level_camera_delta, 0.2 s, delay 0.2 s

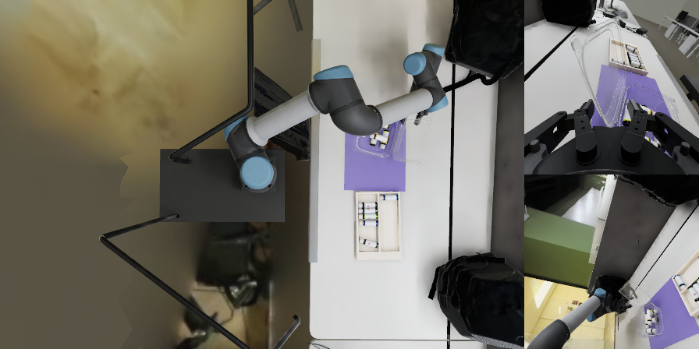R 570 1864 263, -16 49 -86, -95 -30 0, 52. Camera 1980, -1 100 3, 100 1 0

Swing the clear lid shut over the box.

R476488509494522467501
